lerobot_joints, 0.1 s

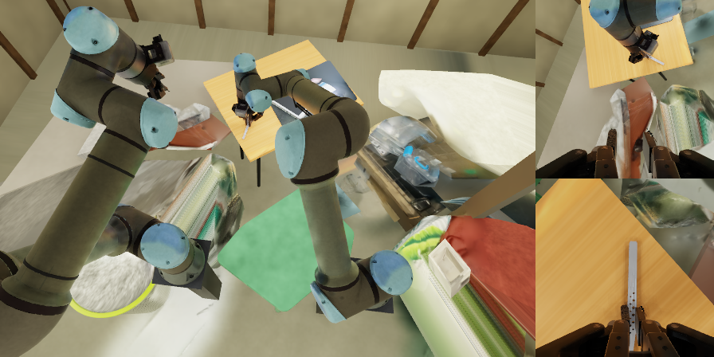R joints 118 -44 72 -118 -90 37, 595 167 16, -1 0 -100, 13 99 0, 9. L joints 71 -127 112 -104 -82 -130, 376 359 431, 49 -1 -87, -80 -42 -44, 29. Camera -190 20 1045, 46 3 -89, 11 -99 2
{"right_j1.pos": 118.4, "right_j2.pos": -44.1, "right_j3.pos": 72.1, "right_j4.pos": -118.0, "right_j5.pos": -90.5, "right_j6.pos": 36.8, "right_grip.pos": 10, "left_j1.pos": 71.5, "left_j2.pos": -126.5, "left_j3.pos": 112.0, "left_j4.pos": -103.9, "left_j5.pos": -81.7, "left_j6.pos": -130.4, "left_grip.pos": 34}

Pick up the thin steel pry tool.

{"right_j1.pos": 116.8, "right_j2.pos": -46.0, "right_j3.pos": 72.2, "right_j4.pos": -119.7, "right_j5.pos": -87.1, "right_j6.pos": 37.3, "right_grip.pos": 0, "left_j1.pos": 71.5, "left_j2.pos": -126.5, "left_j3.pos": 112.0, "left_j4.pos": -103.9, "left_j5.pos": -81.7, "left_j6.pos": -130.4, "left_grip.pos": 35}
